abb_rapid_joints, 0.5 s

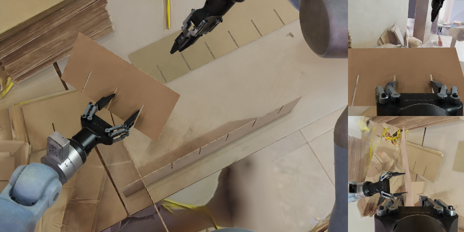R joints 67 74 -158 72 142 -41 -72, 530 -177 335, -7 71 -70, 17 -69 -71, 31. L joints -8 -40 71 -97 -70 -5 12, 514 -26 208, 39 -85 -36, -90 -44 7, 74. Camera 122 49 1292, 27 -14 -95, -47 -88 0
T_ROB_R: MoveAbsJ [67.1,74.4,-158.5,71.7,141.8,-41.5,-72.2], vmax, fine, tool0;
T_ROB_R: g_MoveTo 31.5;
T_ROB_L: MoveAbsJ [-8.0,-39.5,70.7,-96.6,-69.9,-4.7,11.8], vmax, fine, tool0;
T_ROB_L: g_MoveTo 73.6;

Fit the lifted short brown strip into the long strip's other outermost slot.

T_ROB_R: MoveAbsJ [63.7,73.6,-150.5,74.8,147.4,-40.0,-60.1], vmax, fine, tool0;
T_ROB_R: g_MoveTo 32.5;
T_ROB_L: MoveAbsJ [-5.0,-43.7,71.2,-86.1,-65.4,-19.3,27.4], vmax, fine, tool0;
T_ROB_L: g_MoveTo 62.8;
